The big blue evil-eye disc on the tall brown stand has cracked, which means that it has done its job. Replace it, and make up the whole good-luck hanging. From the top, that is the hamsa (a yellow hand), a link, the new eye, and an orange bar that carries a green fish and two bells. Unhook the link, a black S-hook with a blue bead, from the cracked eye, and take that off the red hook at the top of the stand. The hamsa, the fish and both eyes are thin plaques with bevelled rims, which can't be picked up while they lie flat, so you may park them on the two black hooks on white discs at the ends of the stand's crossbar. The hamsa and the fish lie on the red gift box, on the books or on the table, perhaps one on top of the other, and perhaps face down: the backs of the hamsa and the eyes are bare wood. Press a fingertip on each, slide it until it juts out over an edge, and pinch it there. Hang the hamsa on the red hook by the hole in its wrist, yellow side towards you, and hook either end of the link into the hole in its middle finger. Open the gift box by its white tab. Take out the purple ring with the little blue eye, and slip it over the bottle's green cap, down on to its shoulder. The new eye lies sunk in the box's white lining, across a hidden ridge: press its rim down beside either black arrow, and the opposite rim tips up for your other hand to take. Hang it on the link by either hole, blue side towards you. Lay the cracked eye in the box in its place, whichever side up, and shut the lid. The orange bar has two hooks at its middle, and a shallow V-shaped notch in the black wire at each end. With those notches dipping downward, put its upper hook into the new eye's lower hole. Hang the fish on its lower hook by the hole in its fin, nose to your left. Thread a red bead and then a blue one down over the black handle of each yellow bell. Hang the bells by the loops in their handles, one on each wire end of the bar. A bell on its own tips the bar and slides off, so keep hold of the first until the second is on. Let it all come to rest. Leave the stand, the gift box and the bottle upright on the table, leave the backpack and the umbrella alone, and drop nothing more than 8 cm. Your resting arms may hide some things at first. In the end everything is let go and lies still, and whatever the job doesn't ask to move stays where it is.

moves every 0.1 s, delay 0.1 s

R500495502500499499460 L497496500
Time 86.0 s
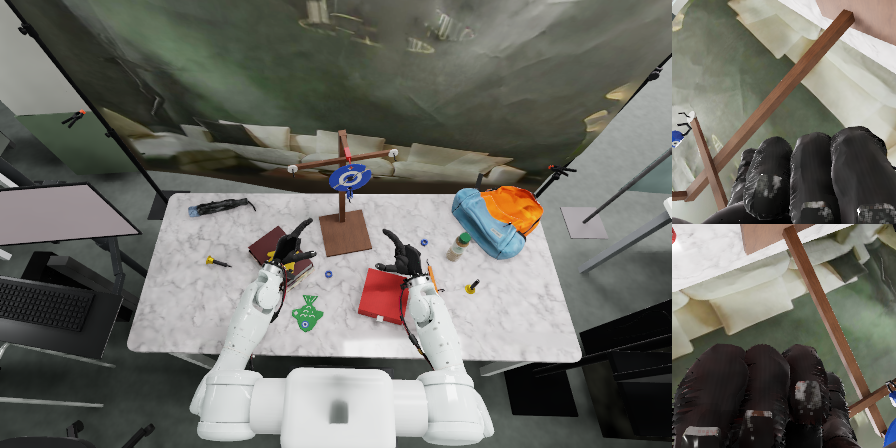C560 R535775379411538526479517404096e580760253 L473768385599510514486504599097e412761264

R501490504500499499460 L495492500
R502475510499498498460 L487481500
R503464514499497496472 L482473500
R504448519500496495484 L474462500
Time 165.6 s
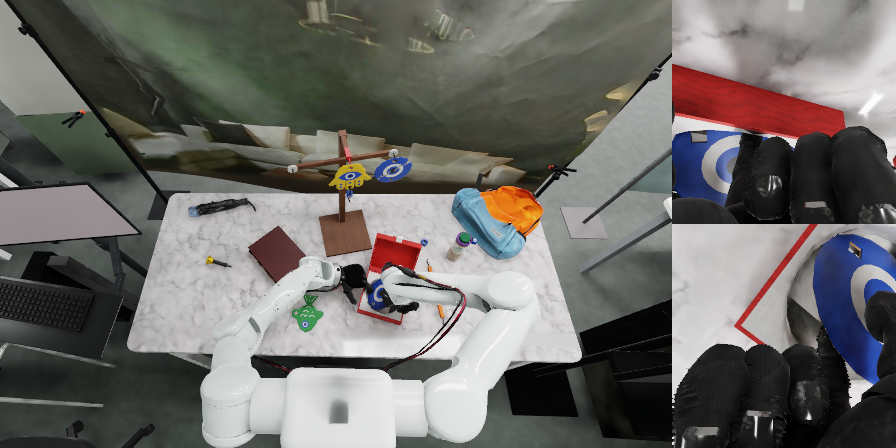C560 R540802347432570522433428520024e597697312 L514815354515584447578522558057e424750302

R497503500
hold
hold
hold
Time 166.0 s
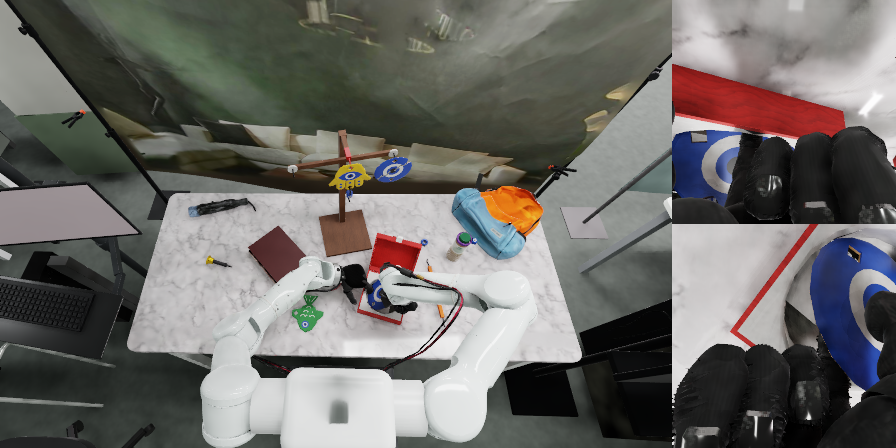C560 R540803347432570522433428520024e596697313 L514815354515584447578522558057e424750302

R500500499500500501474
R500500499500500500474
hold
hold
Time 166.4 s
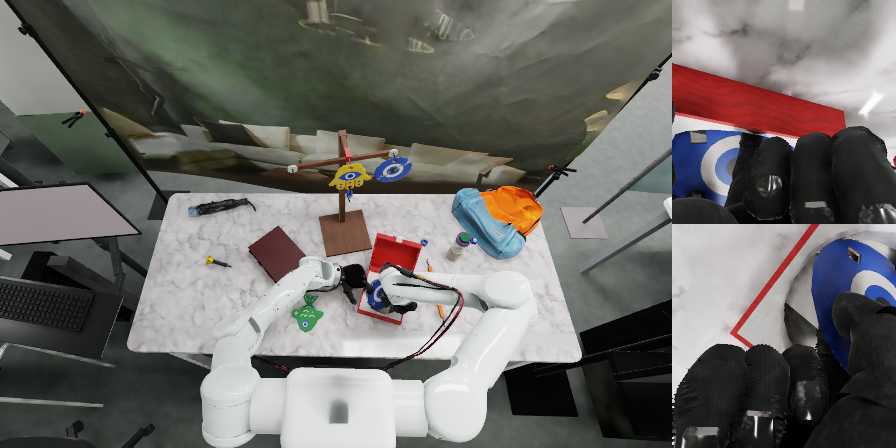C560 R539803347432570522433428520000e596697313 L514815354515584447578522558057e424750302

hold
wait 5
L500494501
L500487501
R504496499 L500477500
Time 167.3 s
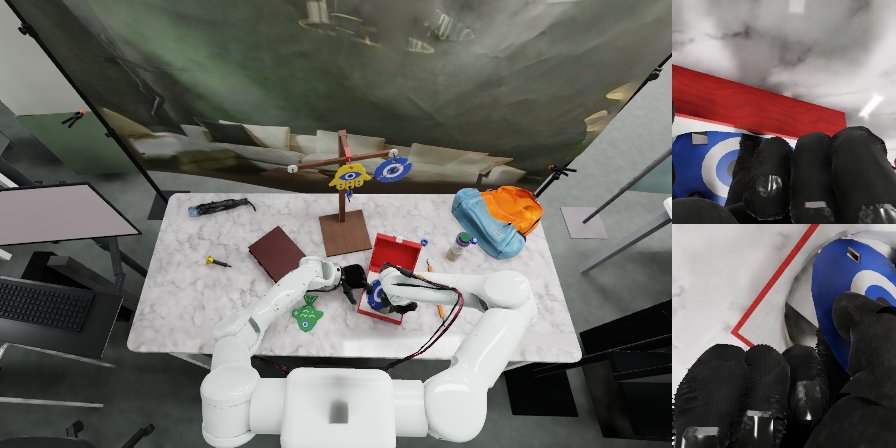C560 R539803347432570522433428520000e596697312 L513814353514583447578524558057e423749301

R508492498 L501469502
R514487497 L497473499
R517484497 L494480495
R516480497 L486488485
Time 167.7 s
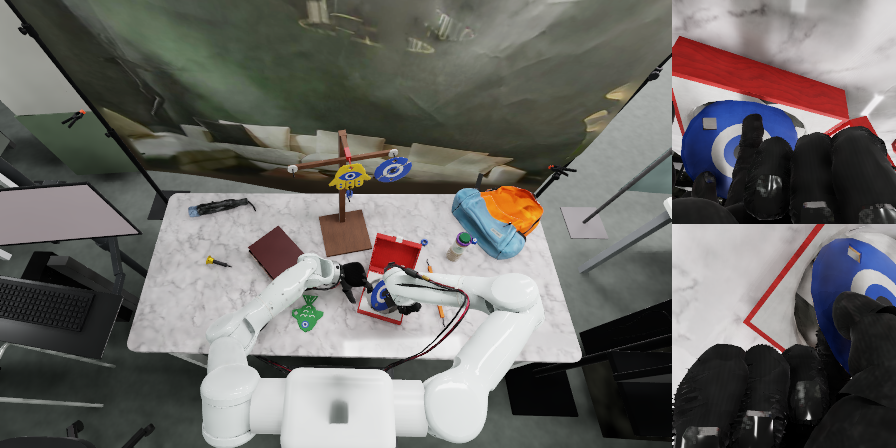C560 R543800346432570522433428520000e599695310 L512806352514584447578524558057e418749300

R513477498 L480492476
R506475502502498501500 L478495474
R501474505504497501500e504479493 L479496475
R495476512507493501500e501482496 L486496482
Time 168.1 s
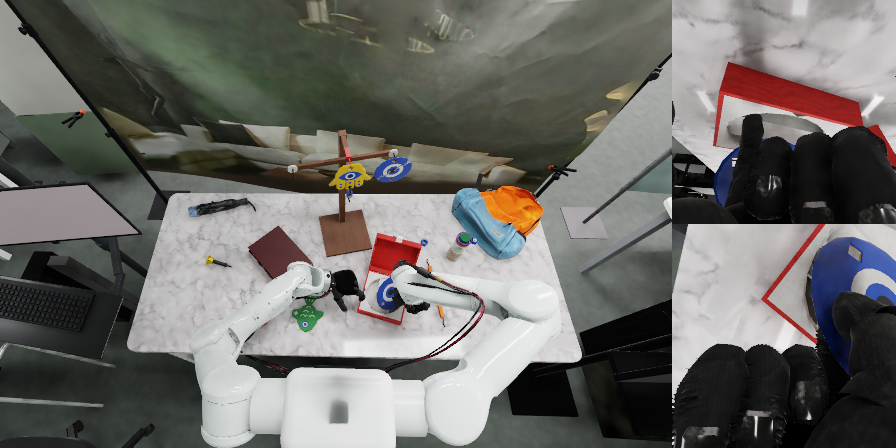C560 R547790345431569522433428518000e604690304 L503805342514584447578524558057e408748293

R492479518511490501500 L492496489
R487480524515485502500 L498495497
R483478528518482503500 L500495501
R482477529518481503500 L501495503
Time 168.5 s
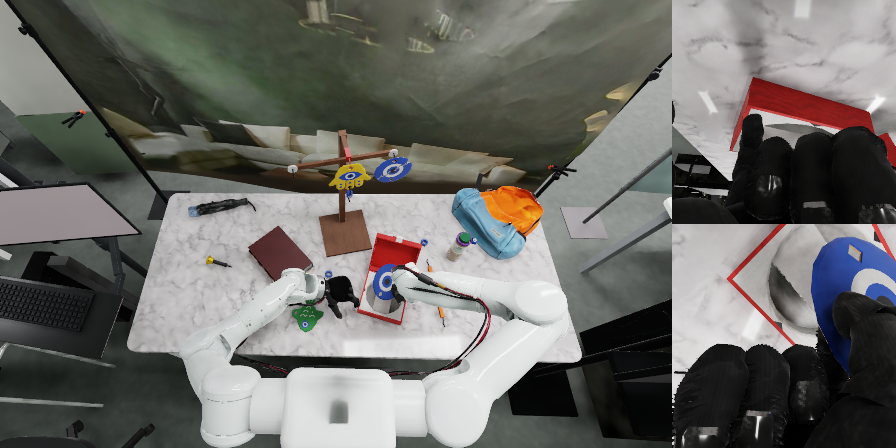C560 R542782355425563520434426488000e606686302 L501805339514584447578524558057e404748290

R483478528518481502500 L502495502
R485478528518482502500e502494497 L502496502
R484479528518482503500e501493497 L501496503
R485479529519481502500 L501496503
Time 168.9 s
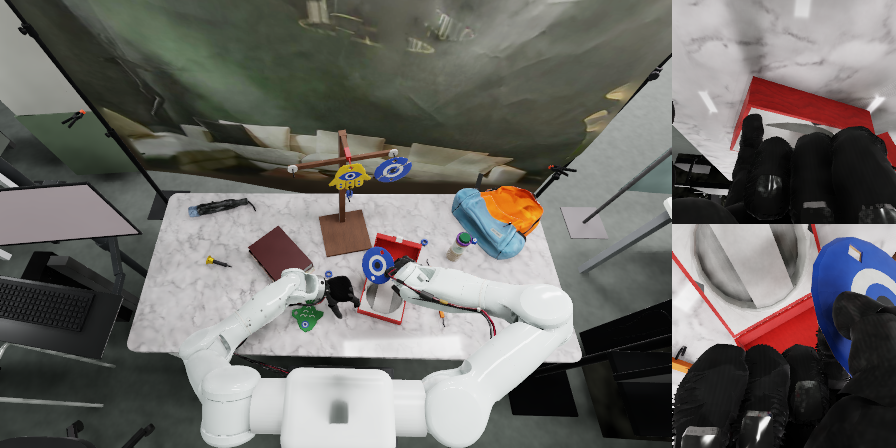C560 R535773366419556514445432452000e607686301 L501805339514584447578524558057e404748290

R485479531519480502500 L501496503
R485478532520480502500 L501496503
R485477534520480502500 L501496503
R485478534520480502500 L501497502
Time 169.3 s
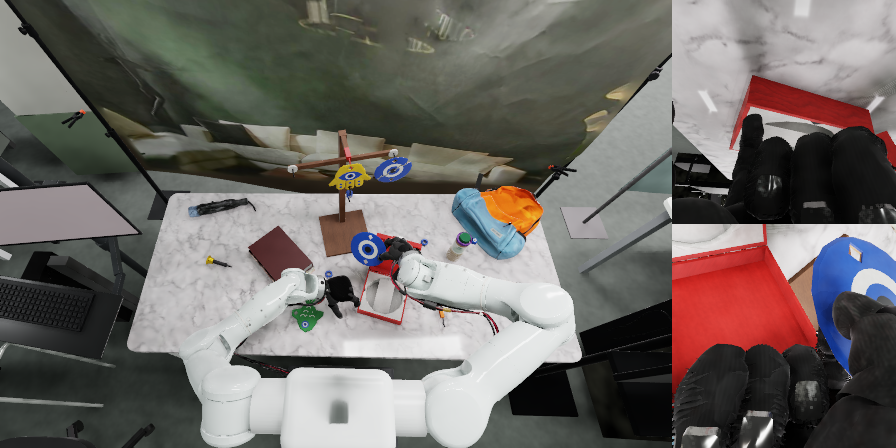C560 R529766377414551506463447424000e606684301 L501805339514584447578523558057e404748290

R485477535521479502500 L501497501
R486478534521480501500 L500498501
R486480534520480501500e488509515
R487482532518482501500e487512515
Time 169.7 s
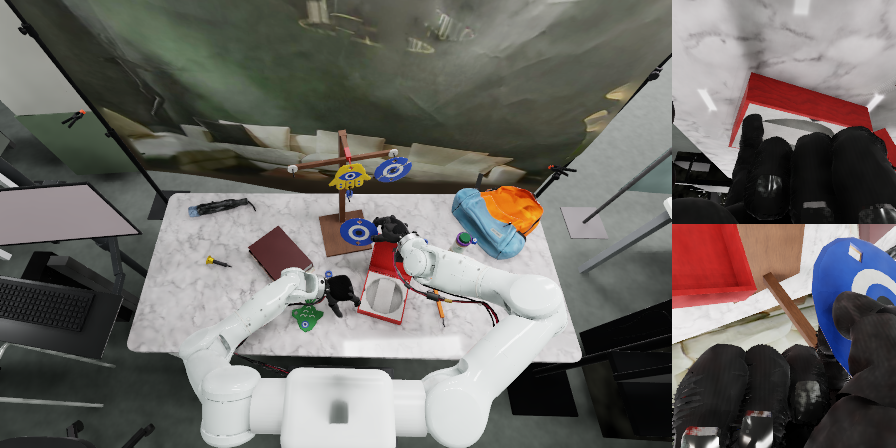C560 R521755391413549492495476403000e601685307 L501804339515584447578523558057e404748290

R488483531517484502500
R490486525514487502500
R493489520511490501500
R496493514507493500500
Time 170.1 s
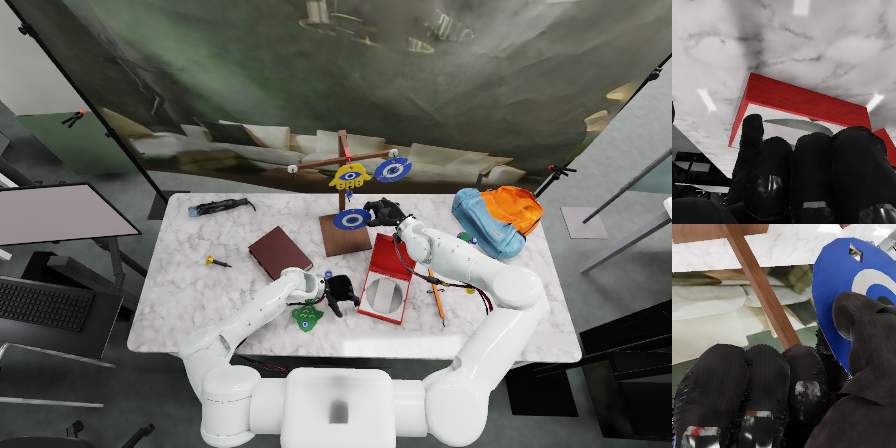C560 R516749401414549484516496401000e596688312 L501804339515584447578523558057e404747290

R497495510505496500500
R499498505
R500499502
hold
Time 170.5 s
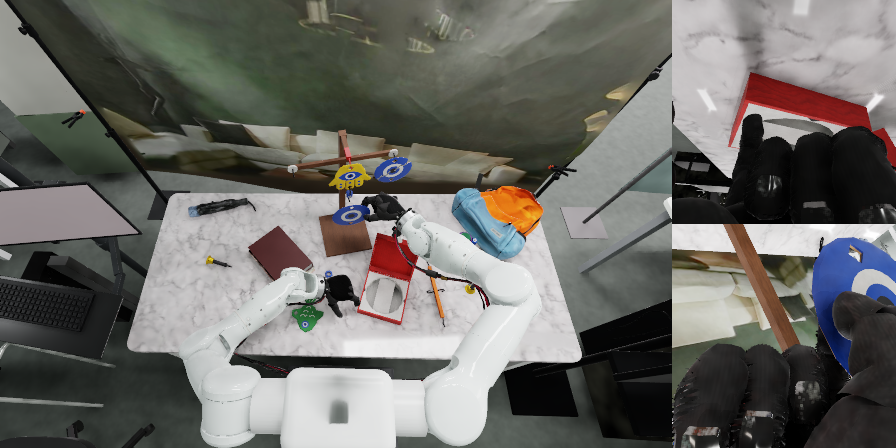C560 R516748403415550484519500402000e594689314 L501804339515584447578523558057e404747290

hold
R498498506500499499500
R496497512500497499500
R495497514
R497499513501499499500
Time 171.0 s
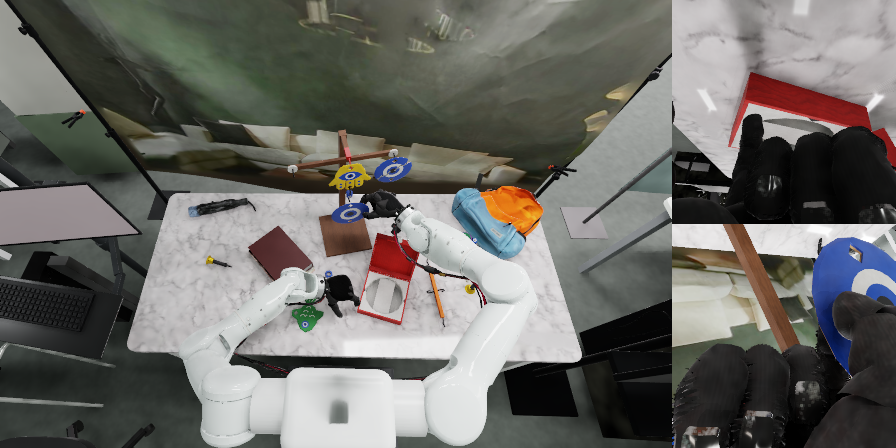C560 R514747406416551481522500402000e592690316 L501804339515584447578523558057e404747290

R499501507
R499501507
R499501507
R498501505
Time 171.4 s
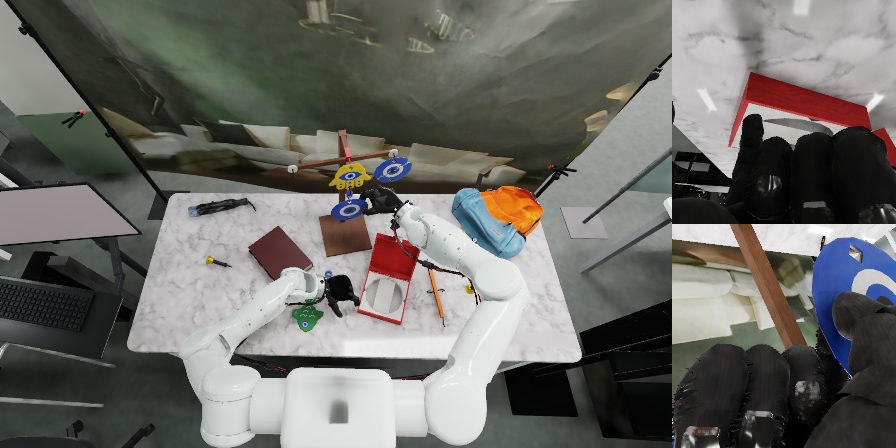C560 R514747409416551481522500402000e589691318 L501804339515584447578523558057e404747290

R498501505
R498502506
R499501505
R500503503
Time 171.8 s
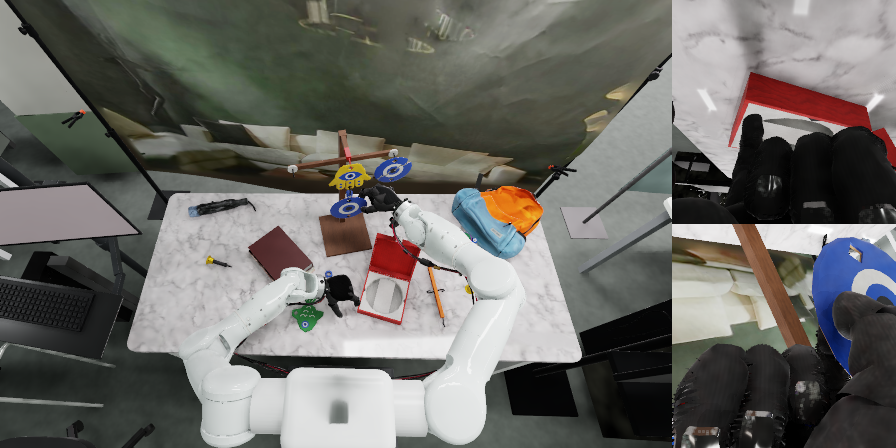C560 R513748411416551481522500402000e587692319 L501804339515584447578523558057e404747290

R499505502
R499504501
hold
hold
